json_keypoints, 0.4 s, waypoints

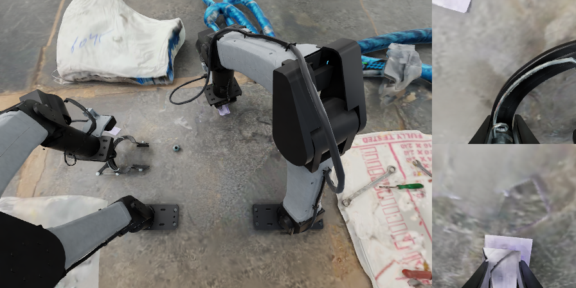R 357 -24 31, 0 -2 -100, 36 -93 2, 22. L 184 326 40, 3 -1 -100, -8 -100 0, 16. Camera 57 -4 546, 30 0 -95, 0 -100 0
{"right": {"points": [357.1, -21.7, 150.7, 349.8, -3.8, 30.4, 365.1, -43.3, 31.0]}, "left": {"points": [180.5, 326.7, 160.2, 182.4, 308.1, 40.3, 185.2, 344.1, 40.2]}}

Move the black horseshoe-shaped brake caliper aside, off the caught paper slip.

{"right": {"points": [354.9, -22.9, 158.3, 345.2, 3.9, 38.0, 367.0, -52.0, 38.7]}, "left": {"points": [180.0, 326.9, 158.9, 180.7, 292.7, 39.2, 185.8, 358.6, 38.7]}}
